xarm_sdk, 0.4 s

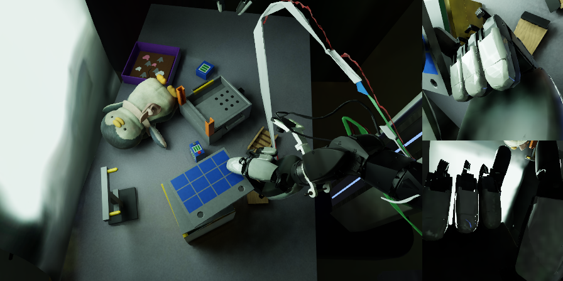R 418 -301 168, 8 77 -63, -96 -11 -26, 35, tips 41 102 69, 45 43 74, 24 75 5, 38 73 -10, 51 70 -25. L 423 171 148, 98 19 -10, -9 -5 -99, 9, tips 35 -86 72, 37 -51 74, 22 -73 12, 37 -72 -1, 51 -71 -14. Camera 461 380 678, 1 -46 -89, -100 -2 0
right.set_servo_cartesian([418.3, -300.7, 168.2, -157.6, 47.3, -66.5])
right.set_gripper_position(300)
right.move_thumb(41.0, 102.3, 69.0)
right.move_index(45.2, 42.8, 74.4)
right.move_middle(24.2, 75.0, 4.9)
right.move_ring(38.1, 72.6, -9.8)
right.move_little(50.8, 69.5, -25.3)
left.set_servo_cartesian([423.1, 170.6, 147.9, -95.6, -1.9, -79.0])
left.set_gripper_position(76)
left.move_thumb(35.3, -86.3, 71.5)
left.move_index(37.3, -51.3, 73.8)
left.move_middle(21.9, -72.9, 12.2)
left.move_ring(37.0, -72.0, -0.6)
left.move_little(51.4, -70.6, -13.7)

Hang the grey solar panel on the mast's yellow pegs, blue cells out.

right.set_servo_cartesian([418.5, -300.7, 168.3, -157.8, 47.3, -66.6])
right.set_gripper_position(354)
right.move_thumb(41.0, 101.8, 69.0)
right.move_index(45.2, 43.3, 74.3)
left.set_servo_cartesian([425.6, 171.5, 152.9, -93.9, -0.7, -80.6])
left.set_gripper_position(0)
left.move_thumb(35.3, -86.4, 71.6)
